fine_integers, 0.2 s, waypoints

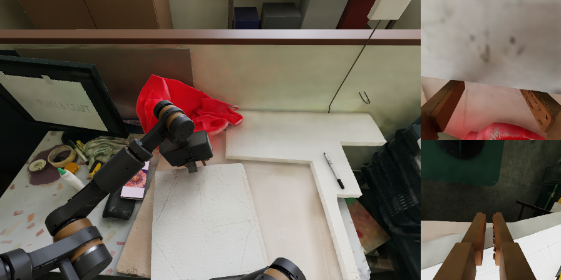R 264 4 41, -10 38 -92, -12 91 39, 6. L 626 64 47, 5 -19 -98, -13 97 -19, 48. Base. Camera 271 -1 646, 61 3 -79, 1 -100 -3
26436,419,4052,2108,-30035,-6095,575,62570,6438,4658,-2079,30801,-2966,4795,0,0,0

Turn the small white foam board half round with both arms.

26541,438,3836,2101,-30038,-6074,434,62477,6398,4329,-2216,30833,-2952,4809,-1,1,5
